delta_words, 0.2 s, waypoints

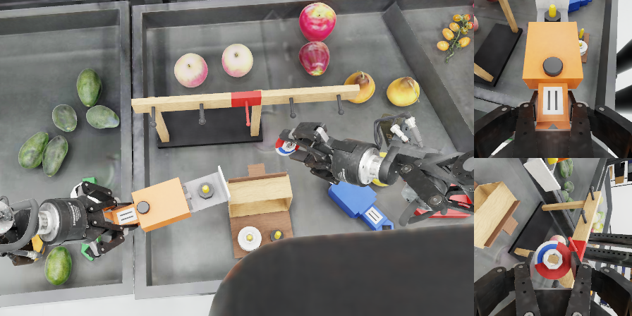R 101 796 303, -70 56 44, -41 -82 39, 51. L -208 851 177, 60 77 21, 33 0 -94, 39. Camera 1053, 0 94 33, 100 0 0

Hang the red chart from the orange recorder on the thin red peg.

R left 20 down 6 away 4 tipaway 9 ccw 1 tipright 1 close 6 L right 1 up 1 tipaway 0 close 39
